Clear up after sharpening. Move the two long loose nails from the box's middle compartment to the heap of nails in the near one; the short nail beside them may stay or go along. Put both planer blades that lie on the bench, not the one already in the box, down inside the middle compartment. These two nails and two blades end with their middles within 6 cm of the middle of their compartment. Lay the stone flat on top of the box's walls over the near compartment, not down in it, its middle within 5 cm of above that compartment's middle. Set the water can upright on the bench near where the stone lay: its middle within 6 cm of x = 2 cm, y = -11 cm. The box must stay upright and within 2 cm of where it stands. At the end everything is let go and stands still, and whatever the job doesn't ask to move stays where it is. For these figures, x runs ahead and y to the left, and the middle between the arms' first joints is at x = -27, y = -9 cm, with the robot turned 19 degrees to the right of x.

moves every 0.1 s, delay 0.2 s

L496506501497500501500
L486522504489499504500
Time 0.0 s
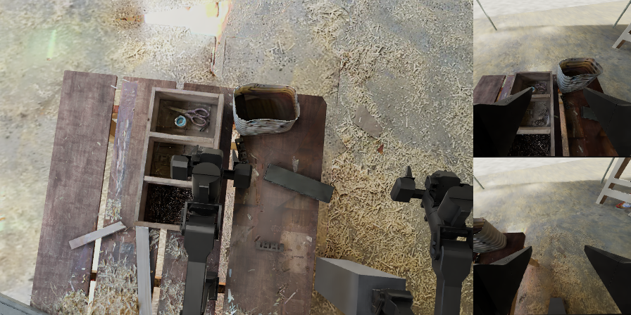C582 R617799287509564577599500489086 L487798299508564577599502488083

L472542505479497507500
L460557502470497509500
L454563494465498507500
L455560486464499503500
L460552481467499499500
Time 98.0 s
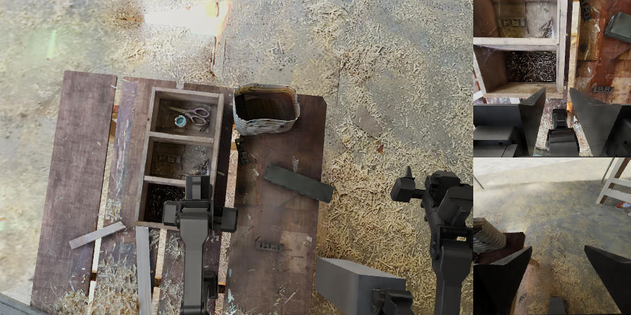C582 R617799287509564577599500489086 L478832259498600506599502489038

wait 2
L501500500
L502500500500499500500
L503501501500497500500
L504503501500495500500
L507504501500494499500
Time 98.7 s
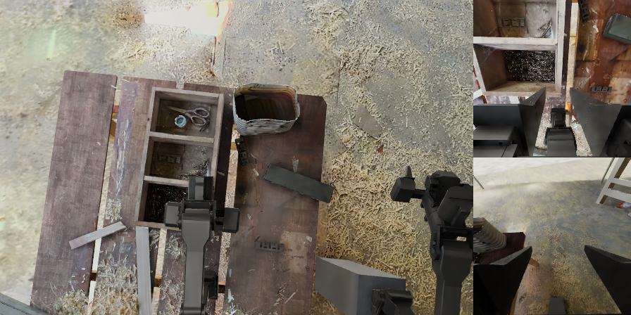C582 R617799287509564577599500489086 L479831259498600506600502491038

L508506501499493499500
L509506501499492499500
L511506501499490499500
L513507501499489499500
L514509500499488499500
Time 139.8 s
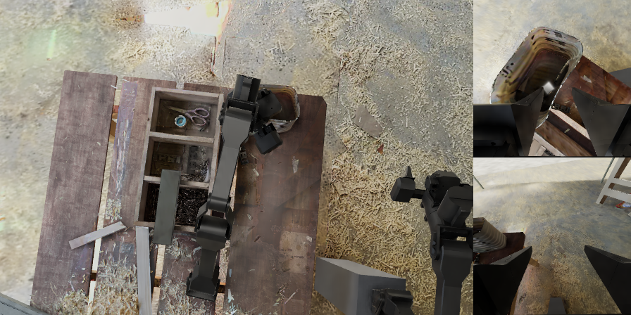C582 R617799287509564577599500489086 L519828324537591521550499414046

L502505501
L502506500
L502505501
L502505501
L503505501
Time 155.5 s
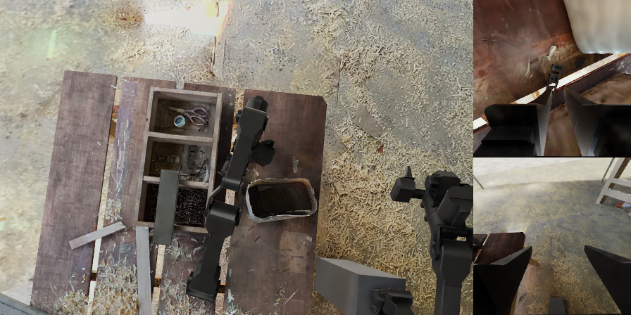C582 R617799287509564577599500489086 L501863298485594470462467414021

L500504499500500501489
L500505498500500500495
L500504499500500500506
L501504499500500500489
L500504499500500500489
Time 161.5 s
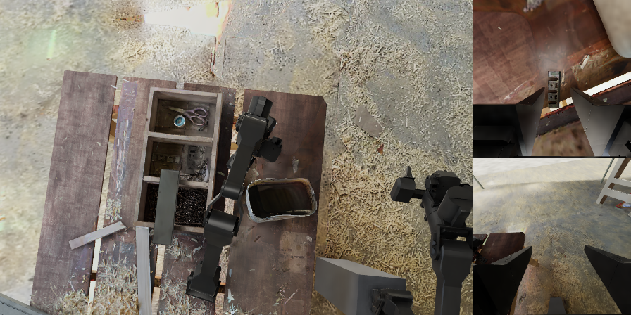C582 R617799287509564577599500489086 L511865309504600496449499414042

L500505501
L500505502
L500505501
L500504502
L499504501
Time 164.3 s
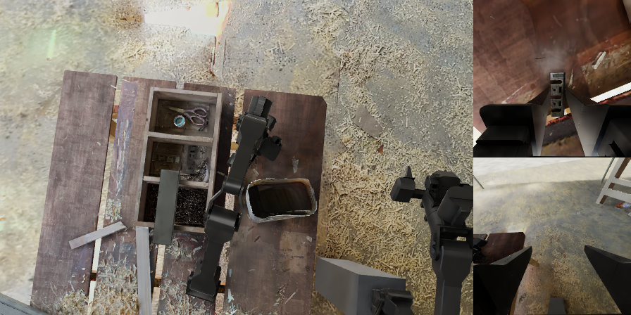C582 R617799287509564577599500489086 L512870311505600497448500414025

L501500500500500500495
L500501500500500500495
L499500500500500500508
hold
hold
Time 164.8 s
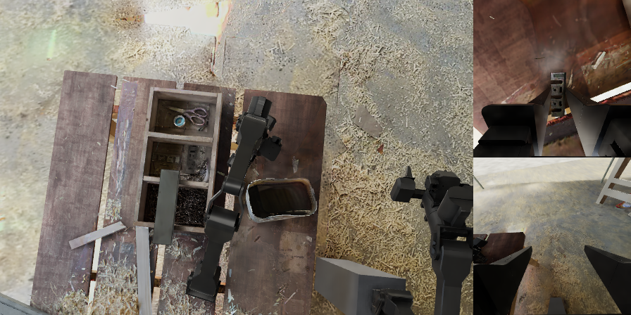C582 R617799287509564577599500489086 L512870311505600497448500414023

L498486500
L497473500
L491457500502500500500
L484448499504500499500
L478445498505500499500
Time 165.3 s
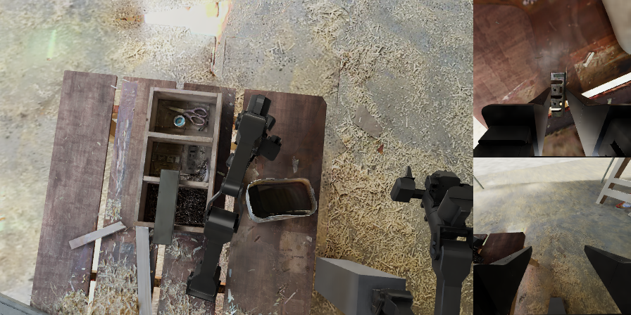C582 R617799287509564577599500489086 L510864310505600495448498414023

L476446497505500499500
L480456498504500499500
L484463499503500499500
L491480500
L498492500
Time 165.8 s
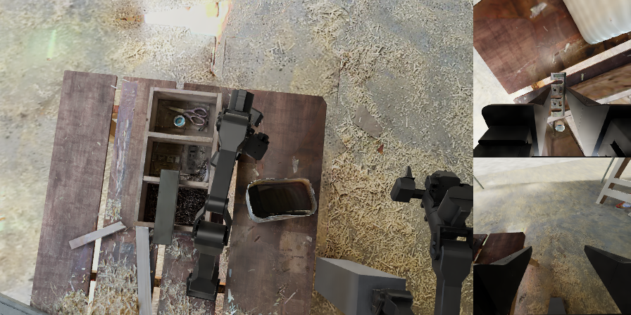C582 R617799287509564577599500489086 L500840309506600501449504414023

hold
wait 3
L500498501501499500500
L498499501501496499500
L495501500500491499500
L491502500499486499500
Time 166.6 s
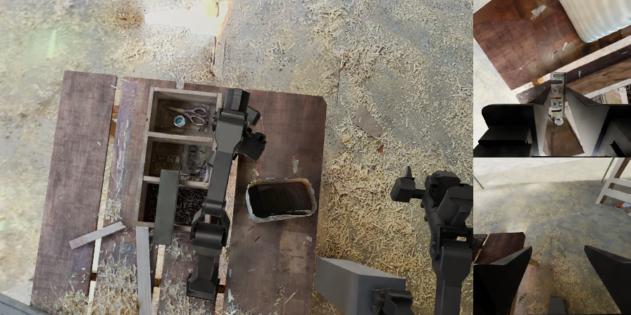C582 R617799287509564577599500489086 L499837309506600503449505414023

L489502501498483499500
L487501500498479499500
L486502500498476498500
L484503499498473498500
L483503499498470498500
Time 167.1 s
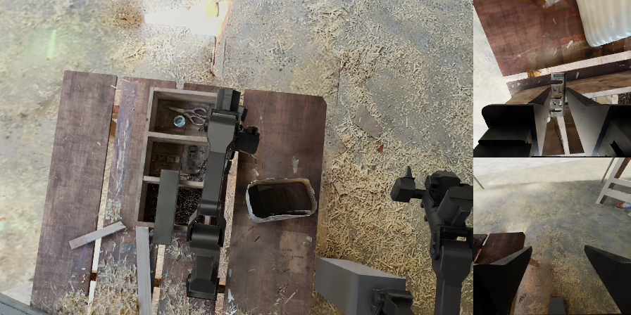C582 R617799287509564577599500489086 L494838309507600502475504403023

L481504498497468498500
L480503498498467498500
L481503498498466497500
L480504498497466497500
L481504497497466497500
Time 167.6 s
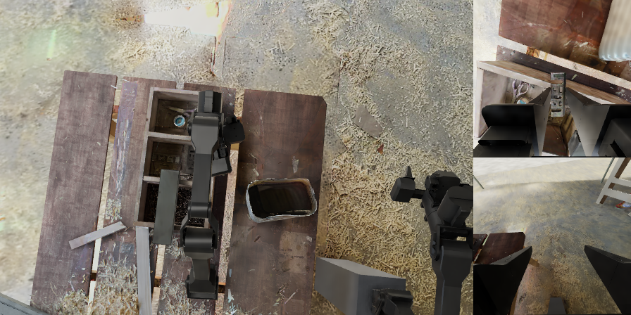C582 R617799287509564577599500489086 L485839308508600503528501404023

L480504496497466497500
L482503496497466497500
L482504496497468497500
L483504495497470498500
L484504495497472498500
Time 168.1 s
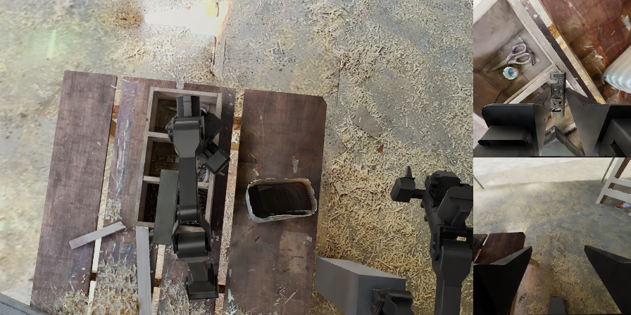C582 R617799287509564577599500489086 L476841306510599503577495436023

L487502496498474498500
L488503496498476497500
L490503496498480498500
L492502497498484498500
L494501498499489499500
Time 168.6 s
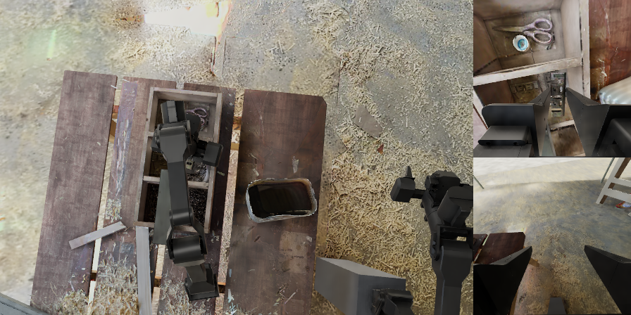C582 R617799287509564577599500489086 L469843304511599504597490476023

L496500499499493500500
hold
hold
hold
hold
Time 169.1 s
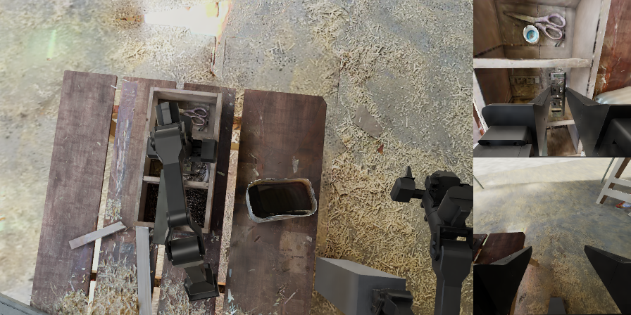C582 R617799287509564577599500489086 L467843303511599504599489491023

hold
L500506500
L500512500
L499516500
L498515501
L499511500
L499511500
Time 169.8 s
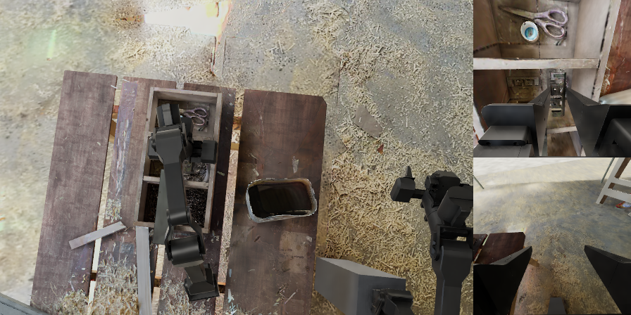C582 R617799287509564577599500489086 L467847303511599504599489491023

L499513500
L499515500
L499514500
L500512500
L500511500500500499500
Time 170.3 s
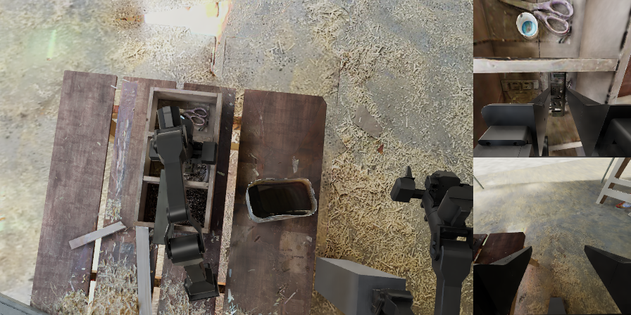C582 R617799287509564577599500489086 L467854303511599504599489491023

L499510500
L500509500
L500506500
L501505500
L500506500
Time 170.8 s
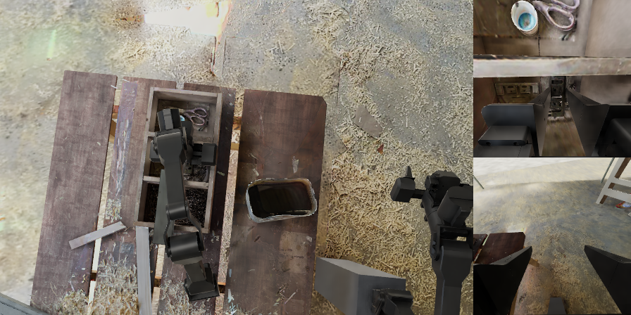C582 R617799287509564577599500489086 L466858303512599504599489491023

L500507500
L500506500
L500505500
L500505501
L500505501
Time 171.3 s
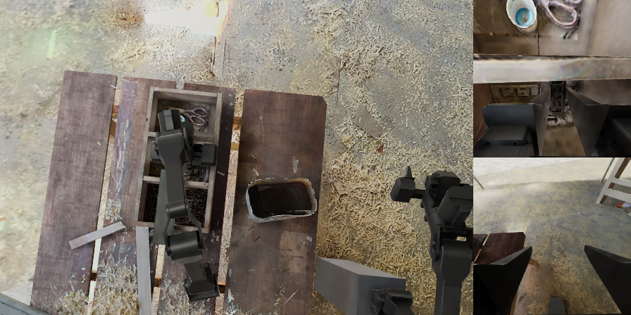C582 R617799287509564577599500489086 L466861303512599504599489491023

L500505500
L500504500
L500505500
L500505500
L500504500
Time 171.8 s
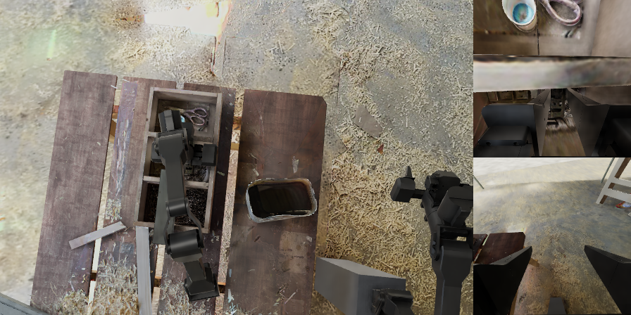C582 R617799287509564577599500489086 L466863303512599504599489491023

L500503499
L499503500
L500504500
L500502500501500500514
L500502499500500500510
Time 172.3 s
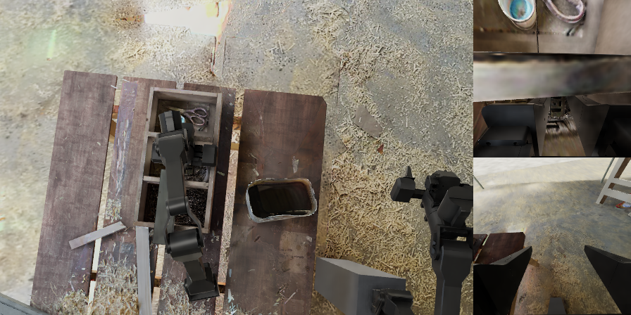C582 R617799287509564577599500489086 L466865303512599504599489491023

L500500500500501500506
hold
hold
hold
hold
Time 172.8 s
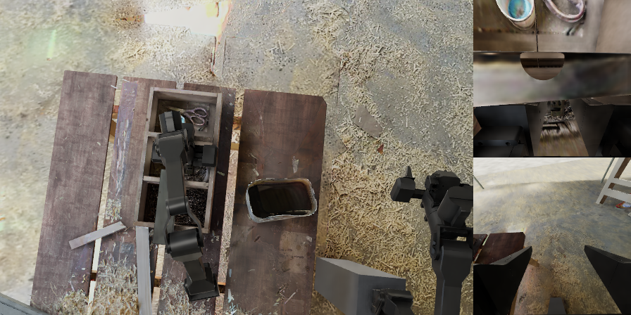C582 R617799287509564577599500489086 L466866303512599504599489490031

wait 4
L500489501
L500479500
L501465501
L501458500
L501453496500500500507
L501453491500500500507
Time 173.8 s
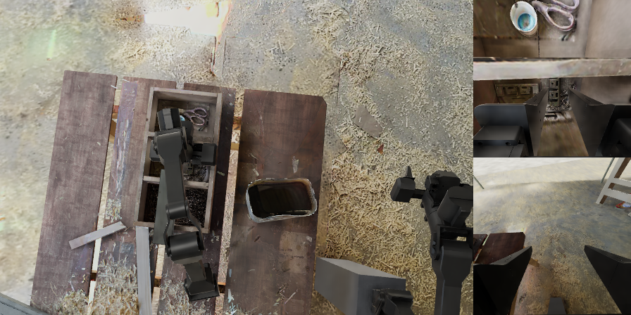C582 R617799287509564577599500489086 L466856303512599504599489490031

L502456484500500500519
L503461478500500500515
L503469479500500500515
L503475483500500500507
L501487491500500500506
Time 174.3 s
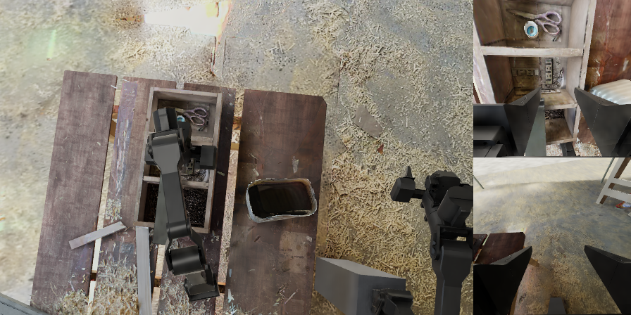C582 R617799287509564577599500489086 L467834297512599504599489490054

L501495497
L501500500
hold
hold
hold
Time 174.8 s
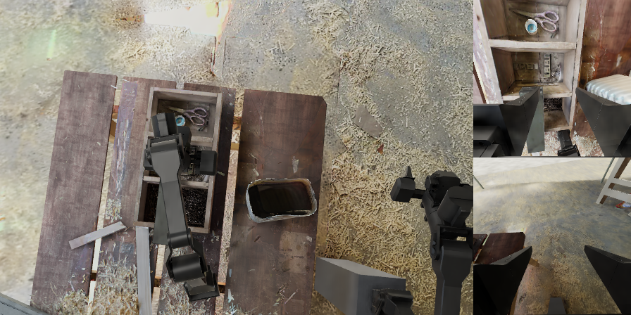C582 R617799287509564577599500489086 L468829294512599504599489491058

hold
hold
hold
hold
hold
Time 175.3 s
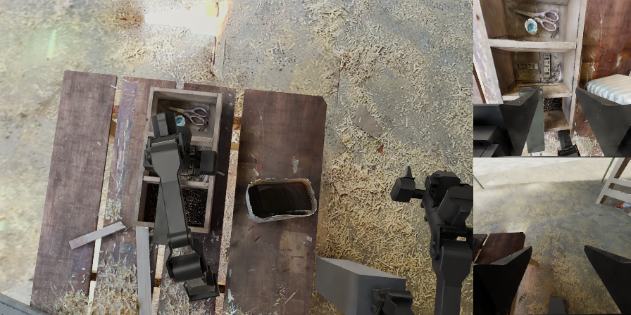C582 R617799287509564577599500489086 L468829293512599504599489491058

hold
hold
hold
hold
hold
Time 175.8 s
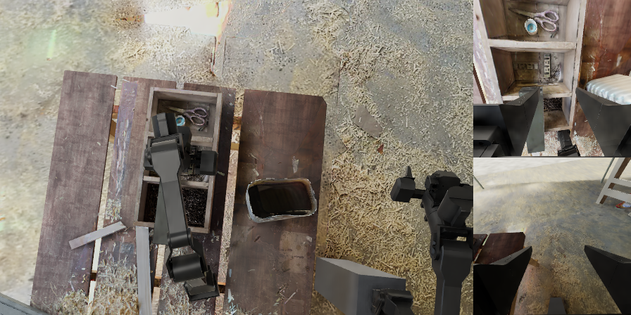C582 R617799287509564577599500489086 L468829293512599504599489491058

done
